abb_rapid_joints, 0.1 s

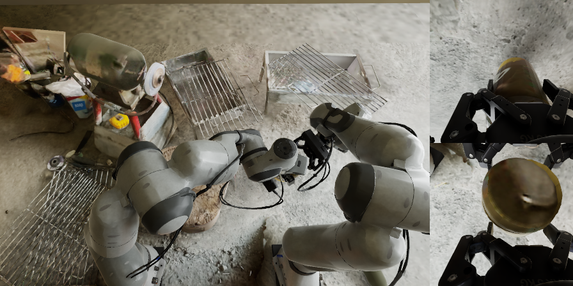R joints -8 -5 -10 -145 26 119 27, 374 -343 161, -15 46 -87, 88 47 9, 88. L joints -53 20 -7 -118 14 153 -8, 331 -265 161, 20 -21 -96, 88 47 9, 88. Camera -103 29 1158, 50 -2 -87, -2 -100 1
T_ROB_R: MoveAbsJ [-8.5,-5.4,-9.8,-145.2,25.5,119.0,27.3], vmax, fine, tool0;
T_ROB_R: g_MoveTo 87.6;
T_ROB_L: MoveAbsJ [-53.5,19.6,-7.4,-117.8,14.3,152.6,-7.9], vmax, fine, tool0;
T_ROB_L: g_MoveTo 87.6;

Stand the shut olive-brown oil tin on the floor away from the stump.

T_ROB_R: MoveAbsJ [-10.3,-4.5,-11.9,-145.3,24.4,117.0,23.8], vmax, fine, tool0;
T_ROB_L: MoveAbsJ [-56.3,24.5,-6.8,-111.2,16.1,151.9,-11.4], vmax, fine, tool0;
